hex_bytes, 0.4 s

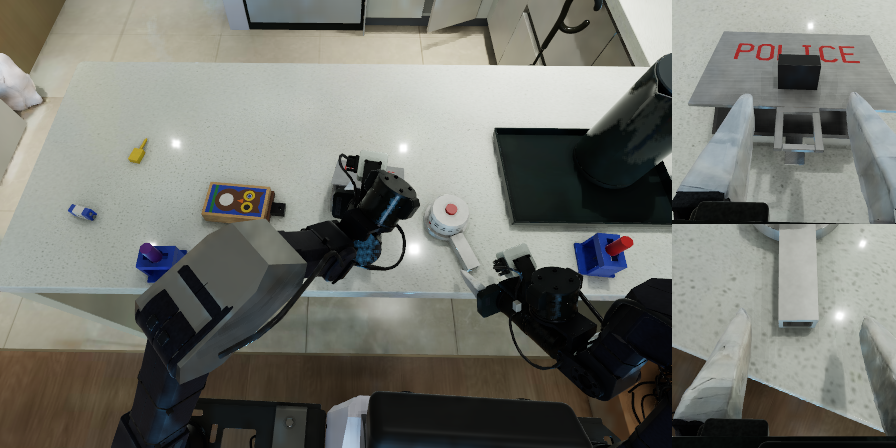R 266 654 220, -29 59 75, 94 0 35, 58. L 56 577 345, 12 56 82, 99 0 -14, 47. Camera 691, 0 90 43, 100 0 0

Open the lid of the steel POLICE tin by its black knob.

8008008008008008006AD7148078C77ECAE7803834
